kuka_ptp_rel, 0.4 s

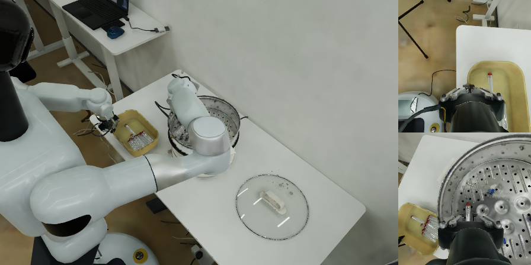R joints 25 75 -76 77 147 -34 43, 545 90 156, 20 29 -94, 33 -92 -21, 20. L joints 54 -32 6 -115 -127 -43 -83, 336 350 47, 15 25 -96, 99 -2 15, 4. Camera 6 -626 1153, 43 49 -76, 75 -67 0

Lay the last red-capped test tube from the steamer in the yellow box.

R: PTP_REL {A1 0.98, A2 0.56, A3 -1.47, A4 -0.54, A5 0.99, A6 0.10, A7 -0.92}
R: GRIP(0.0)
L: GRIP(0.0)
